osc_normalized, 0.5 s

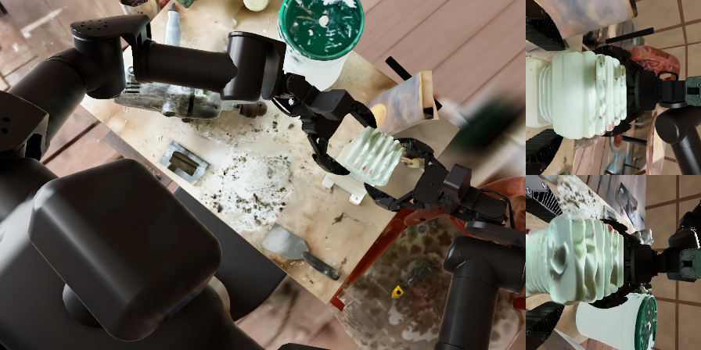R 421 -192 171, -8 89 -44, 100 9 0, 105. L 422 -164 168, 8 -88 -47, -100 -9 0, 105. Camera 160 -88 1017, 10 8 -99, 62 -78 0

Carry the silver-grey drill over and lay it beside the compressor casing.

[0.029, -0.244, 0.118, -0.004, -0.002, -0.004, -0.95, -0.022, 0.243, 0.127, 0.001, -0.001, 0.005, -1.00]
